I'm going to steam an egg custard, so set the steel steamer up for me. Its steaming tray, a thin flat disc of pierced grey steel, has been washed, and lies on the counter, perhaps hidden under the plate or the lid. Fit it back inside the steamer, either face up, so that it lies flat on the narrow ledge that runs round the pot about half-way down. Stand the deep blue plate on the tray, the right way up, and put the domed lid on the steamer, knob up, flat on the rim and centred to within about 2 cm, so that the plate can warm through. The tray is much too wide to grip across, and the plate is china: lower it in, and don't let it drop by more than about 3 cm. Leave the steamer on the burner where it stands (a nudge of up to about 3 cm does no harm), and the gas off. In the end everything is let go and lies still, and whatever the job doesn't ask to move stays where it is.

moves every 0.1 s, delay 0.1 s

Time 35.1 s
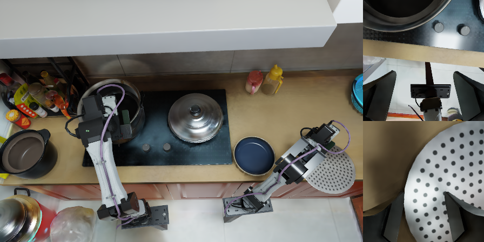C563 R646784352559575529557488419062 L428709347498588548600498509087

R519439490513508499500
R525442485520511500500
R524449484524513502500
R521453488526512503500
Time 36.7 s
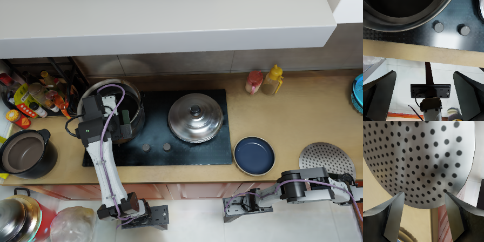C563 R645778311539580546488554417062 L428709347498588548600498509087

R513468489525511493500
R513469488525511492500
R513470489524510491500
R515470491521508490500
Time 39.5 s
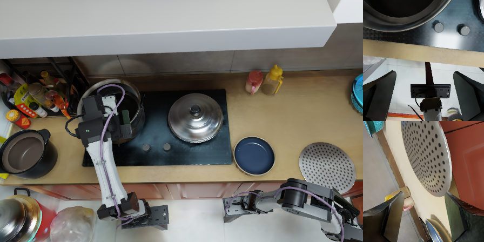C563 R644769296556550566465586463062 L428709347498588548600498509087

hold
R499502500
R499502500
R499502500
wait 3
R505506497503501498500
R511511494506503495500
R514515491509503492500
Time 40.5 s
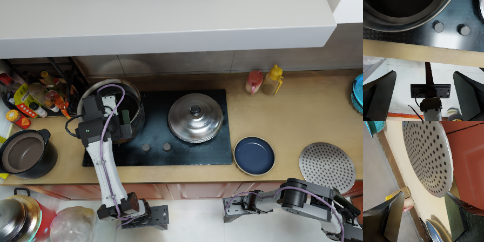C563 R645769296557550565467587463062 L428709347498588548600498509087

R512520492513503492500
R506521493514502493500
R503518493514501491500
R501514494513499490500
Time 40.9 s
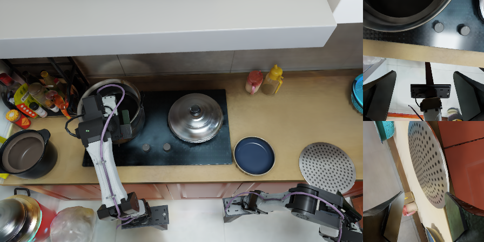C563 R650773293563540567472592472062 L428709347498588548600498509087

R498513495512499490500
R493513497512498490500
R490513499512497491500
R487513499511496491500
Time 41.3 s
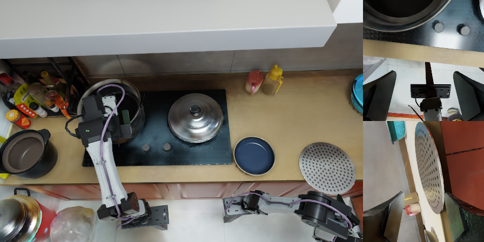C563 R651777291566527570480596482062 L428709347498588548600498509087

R485512500510495491500
R483512502509494492500
R481513503508494493500
R483515507508493494500
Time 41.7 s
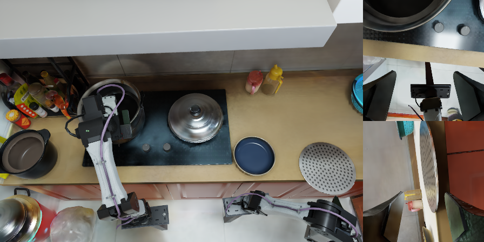C563 R650780291566515574488599490062 L428709347498588548600498509087

R485517509507492495500
R490516520506489496500
R495511525504487496500
R497506526502487496500
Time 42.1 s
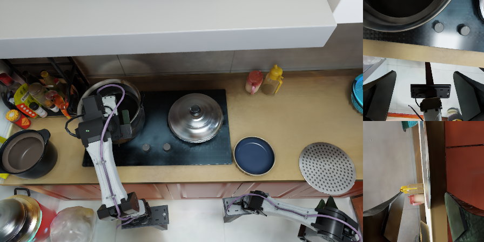C563 R648784293561508578492600496062 L428709347498588548600498509087

R496506524502489498500
R495508519502491500500
R495511517502493502500
R495512515502493503500
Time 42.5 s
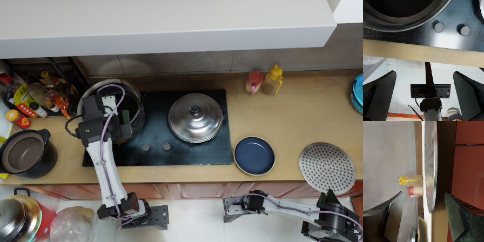C563 R649783301552505585498600496062 L428709347498588548600498509087

R494513511502495503500
R494514509502496504500
R493515509502496505500
R493515511502496505500
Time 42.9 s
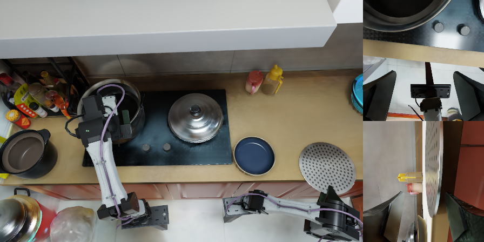C563 R650782304549504587500600495062 L428709347498588548600498509087

R494515511502495505500
R493515510502496505500
R493516506502497505500
R492516504502498506500
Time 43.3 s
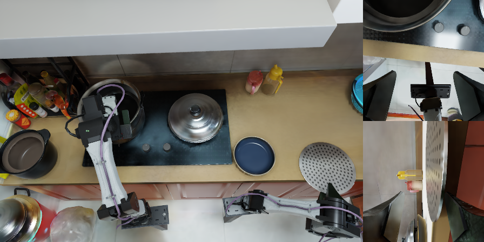C563 R650782306545504589500600495062 L428709347498588548600498509087

R492516502502499506500
R492516502502499505500
R492516502502499505500
R492516502502499505500
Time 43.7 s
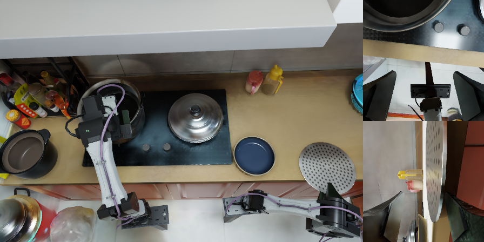C563 R650783307545504589499600496062 L428709347498588548600498509087

R493513502501499503500
R495506501
R497502500
R498501500
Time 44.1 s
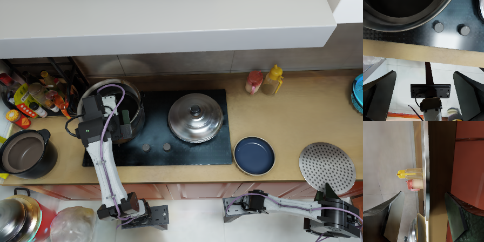C563 R649786307544505590496600497062 L428709347498588548600498509087

R498501500
hold
hold
R499501500501500502460
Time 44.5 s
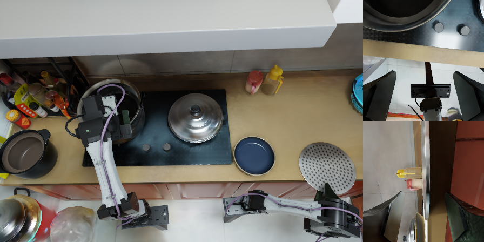C563 R649786307544505590497600496062 L428709347498588548600498509087

R499501500501500502460
R499501500501500501460
R499501500500500501477
R500500500500500501485
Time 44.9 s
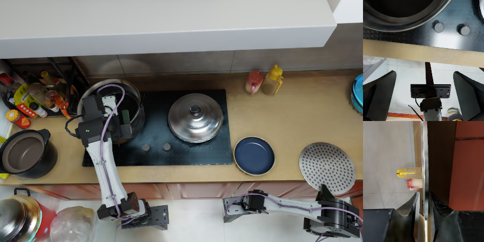C563 R648786307544505590496600497010 L428709347498588548600498509087

hold
R500498500
R500498500
R500498500
R500498500
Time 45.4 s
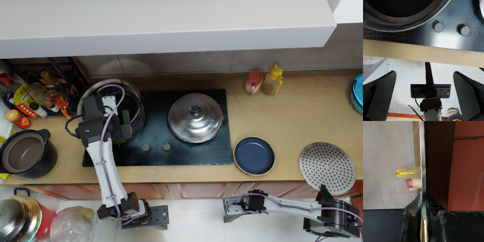C563 R648787307544505590496600496004 L428709347498588548600498509087

R501498500
R501497500
R501497500
R501498500
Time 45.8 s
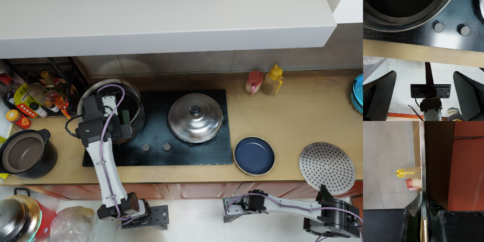C563 R648787307544505590496600496004 L428709347498588548600498509087

R501498500
R501498500
R501498500
hold
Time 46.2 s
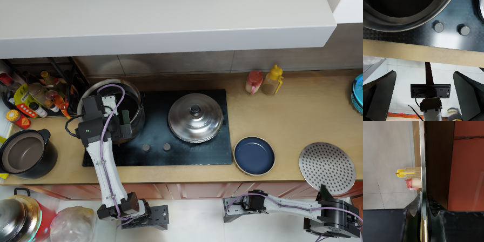C563 R648787307543505590496600496004 L428709347498588548600498509087

hold
hold
R501484500 L500500500500500500475
R501469499 L500500500500500500475
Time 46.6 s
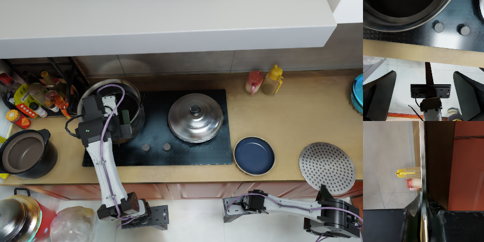C563 R648786307543505590495600497004 L428709347498588548600498509082

R502466499 L500500500500500500484
R504461500
R503459501
R502462502499499497497
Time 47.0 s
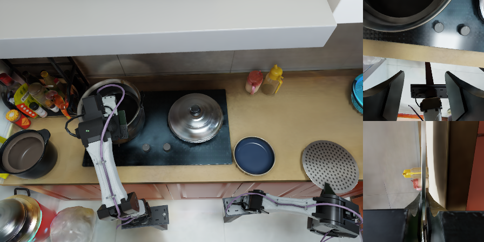C563 R648776307544506590492600497004 L428709347498588548600498509062

R500460510499497496497 L503500501503503503500
R497462519499495496497 L506500503505506507500
R494461526499493497497 L508499504508508510500
R496470520499494496497 L506495504508507509500
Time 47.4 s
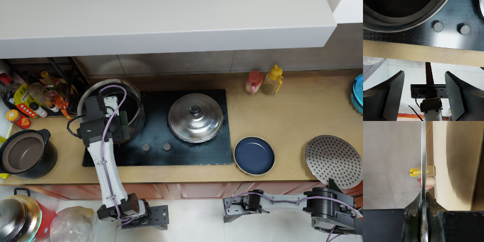C563 R647765311542506591492600497004 L429710347498588548600499506062

R495471519499495496497 L503492505510506510500
R493472520499495496497 L502493506511506512500
R489467526499494496497 L505495506511508513500
R492470522499494494497 L503494506510507511500
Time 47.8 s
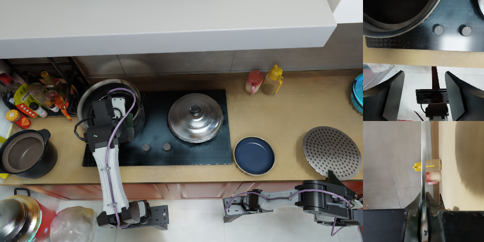C563 R644757318536506593491600497004 L432710347495585553600507498062

R491470522500494494497 L501491508511506511500
R489472523500494495497 L501493509511506512500
R485469528500493496497 L504494508511508513500
R488471523499494494497 L502493507510506511500
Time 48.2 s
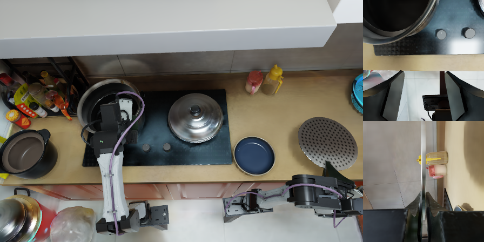C563 R640749326529506596491600497004 L435711348493581559598515491062

R487471522499494493497 L500490508512506512500
R486474523500494495497 L501491508512506512500
R482474528500493495497 L503492508513508513500
R486478523500494495497 L501490508511506511500
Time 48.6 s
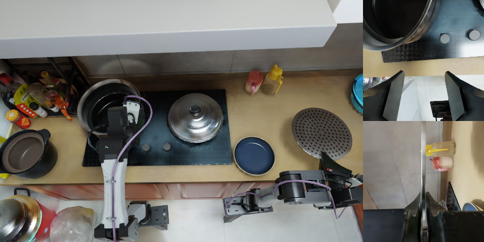C563 R634741333521506598492600496004 L437711348490576564596525485062

R485477523500494494497 L501489508512506511500
R484476524500494494497 L502490509513506512500
R479474529501492494497 L504492508513507513500
R483477523501493494497 L502490507512505511500
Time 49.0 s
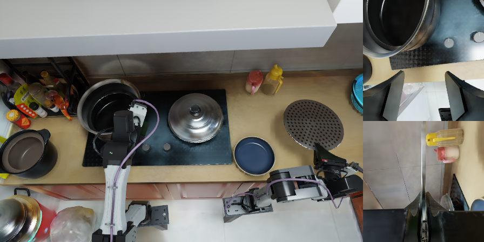C563 R627736342512506599491600495004 L439712349489571570591535479062

R483478522501494494497 L501487509513505510500
R482479523501494494497 L502488509513506511500
R477475528501492493497 L504489508513507512500
R482478522502493493497 L503488507512505510500
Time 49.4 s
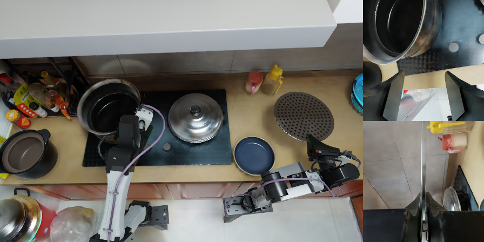C563 R619731349502506600491599494004 L440712350489565575586544475062

R482477521502493493497 L503487508513505510500
R481476522502494493497 L504488508513506511500
R475473527503492492497 L506489507514507512500
R481473522503493491497 L504487507513505510500
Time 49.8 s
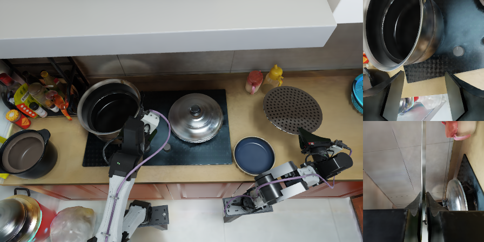C563 R610728356492507599489599493004 L443712351490559580579554471062

R482473520504493491497 L503486507513505510500
R481472521504493491497 L504485508514505510500
R475467525505492490497 L507488507514506511500
R481467521506493489497 L505487506512505509500
